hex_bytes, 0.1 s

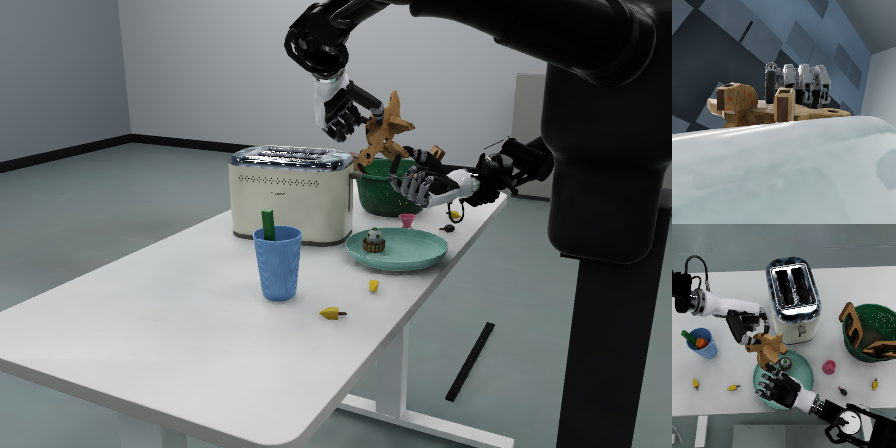R 113 229 1119, -71 -71 -4, -60 63 -49, 10, tips -45 127 181, -48 162 201, -49 123 148, -68 130 137, -88 137 128. L 76 181 1137, 86 42 27, -43 33 84, 10, tips 37 118 189, 39 166 199, 43 125 148, 65 130 141, 85 134 133. Camera 403, 0 31 95, 100 0 0

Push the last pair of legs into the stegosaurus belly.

8087FF7D4800800800FFF800800800800800800800800800800800800800800800800800800800800800FFF800800800800800800800800800800800800800800800
